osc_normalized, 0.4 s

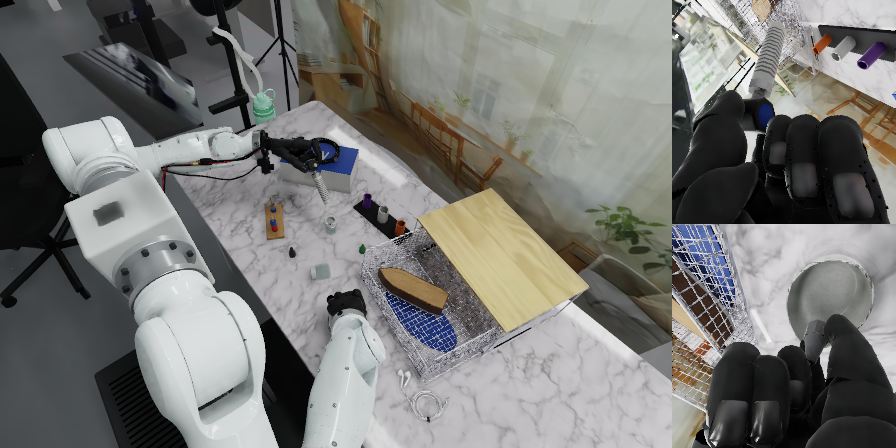R 278 -149 76, -18 18 -97, -71 -70 0, 16, tips 7 -128 191, 19 -146 185, 11 -119 114, 15 -111 103, 21 -115 96. L 436 186 260, -1 -98 -20, 100 -1 0, 27, tips -28 136 201, -21 163 200, -11 118 119, -7 114 105, 2 117 92. Camera 42 -428 964, 37 47 -80, 79 -61 0

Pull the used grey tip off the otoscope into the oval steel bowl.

[0.002, 0.004, -0.090, 0.000, 0.000, 0.000, 1.00, 0.000, 0.000, 0.000, 0.000, 0.000, 0.000, 0.000, 0.000, 0.000, 0.000, 0.000, 0.000, 0.000, 0.000, 0.000, 0.000, 0.000, 0.000, 0.000, 0.000, 0.000, 1.00, 0.000, 0.000, 0.000, 0.000, 0.000, 0.000, 0.000, 0.000, 0.000, 0.000, 0.000, 0.000, 0.000, 0.000, 0.000]
